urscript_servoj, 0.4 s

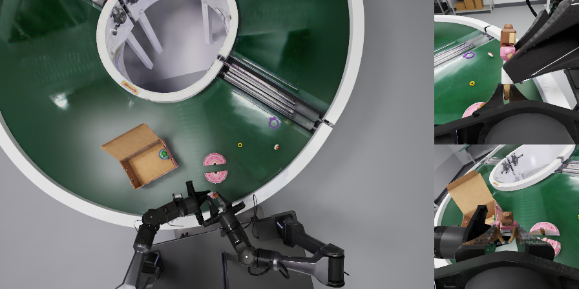R joints 77 75 -49 -72 50 -56, 239 -39 230, 87 29 -41, 10 -90 -42, 27. L joints -25 89 -51 -91 52 -56, 252 -19 197, 6 -90 -43, -100 -2 -9, 6. Camera 380 -85 1189, 4 -2 -100, -26 -97 1
servoj([1.3390, 1.3021, -0.8560, -1.2505, 0.8805, -0.9693]) # right
rq_move(173) # right
servoj([-0.4420, 1.5578, -0.8894, -1.5872, 0.9113, -0.9808]) # left
rq_move(237) # left

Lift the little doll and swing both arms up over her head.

servoj([1.3388, 1.3014, -0.8570, -1.2480, 0.8806, -0.9694]) # right
rq_move(189) # right
servoj([-0.4111, 1.6038, -0.9795, -1.5095, 0.9569, -0.7509]) # left
rq_move(255) # left
